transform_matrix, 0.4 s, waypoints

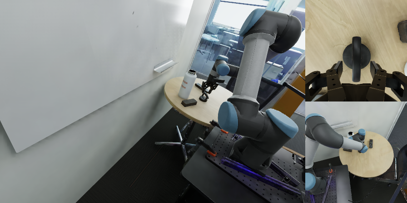R 513 393 81, 0 0 -100, -75 66 0, 50. Camera -681 169 625, 71 42 -56, 61 -77 20
matrix: -0.660 -0.751 0.003 0.513 -0.751 0.660 -0.001 0.393 -0.002 -0.003 -1.000 0.081; gripper: 0.050

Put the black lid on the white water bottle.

matrix: -0.660 -0.751 0.000 0.512 -0.751 0.660 -0.002 0.392 0.001 -0.002 -1.000 0.065
